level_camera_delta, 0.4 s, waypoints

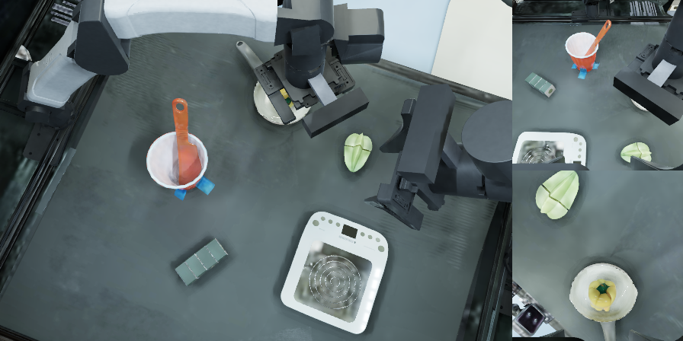R 61 641 317, 9 100 0, -88 8 -47, 73. L 170 528 114, -69 68 24, 34 1 94, 74. Camera 766, 0 97 23, 100 0 0

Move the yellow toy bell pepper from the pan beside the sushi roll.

R499508501500501503500 L500500500
